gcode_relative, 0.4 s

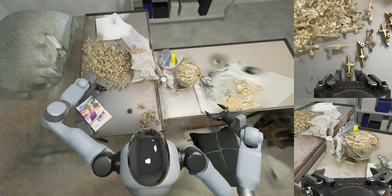R 305 -441 260, 75 33 -58, 41 -91 1, 103. L 608 360 19, 30 -29 -91, -70 -71 0, 29. Camera 17 -1 1219, 37 -1 -93, -5 -100 -1

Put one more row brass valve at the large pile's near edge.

T2 G91 G1 X-4.0 Y3.3 Z53.5 A-0.1 B0.0 C0.1 S36.9
